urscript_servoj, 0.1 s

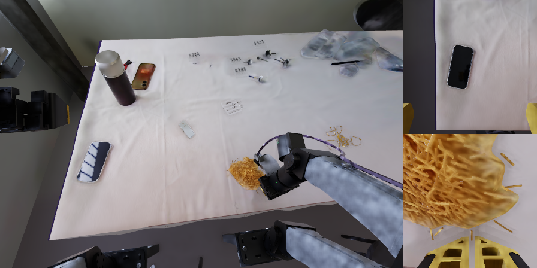R joints -13 74 28 -45 0 -27, 152 -267 14, -1 1 -100, 24 -97 -1, 1. L joints 14 78 97 -83 6 12, 278 281 312, 44 0 -90, 1 -100 0, 93. Camera 57 3 584, 50 -11 -86, -12 -99 6
servoj([-0.2342, 1.2839, 0.4919, -0.7903, 0.0006, -0.4774]) # right
rq_move(253) # right
servoj([0.2410, 1.3625, 1.6932, -1.4504, 0.1053, 0.2079]) # left
rq_move(0) # left

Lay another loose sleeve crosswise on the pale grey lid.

servoj([-0.1962, 1.2385, 0.5937, -0.9284, -0.0020, -0.4211]) # right
rq_move(255) # right
